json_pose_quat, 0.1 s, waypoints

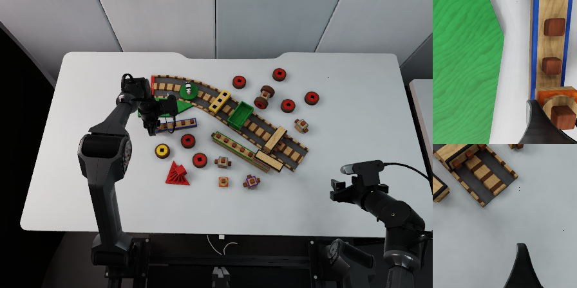R 198 -313 171, 56 10 -82, 16 -99 -1, 53. L 426 263 47, 1 0 -100, -98 -19 -1, 30. Camera -5 37 954, 37 1 -93, 2 -100 0
{"right": {"position": [0.198, -0.313, 0.171], "rotation": [0.030, -0.951, -0.077, -0.299], "gripper": 0.053}, "left": {"position": [0.426, 0.263, 0.047], "rotation": [0.002, -0.772, 0.636, -0.006], "gripper": 0.030}}

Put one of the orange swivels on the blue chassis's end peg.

{"right": {"position": [0.198, -0.313, 0.172], "rotation": [0.031, -0.951, -0.079, -0.297]}, "left": {"position": [0.423, 0.266, 0.050], "rotation": [0.002, -0.772, 0.635, -0.002], "gripper": 0.015}}
